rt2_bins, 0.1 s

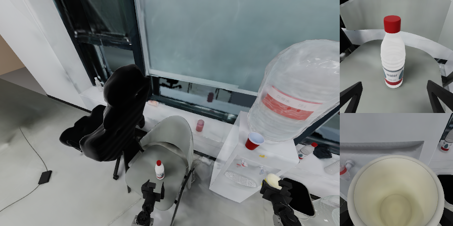R 404 -496 700, 82 -38 -42, -42 -91 1, 65. L 450 149 602, 92 -18 -34, -19 -98 0, 89. Base. Camera 160 61 1477, 73 0 -69, -1 -100 0

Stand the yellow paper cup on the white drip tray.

0 129 129 126 127 126 128 75 128 128 128 128 128 128 2 128 128 128
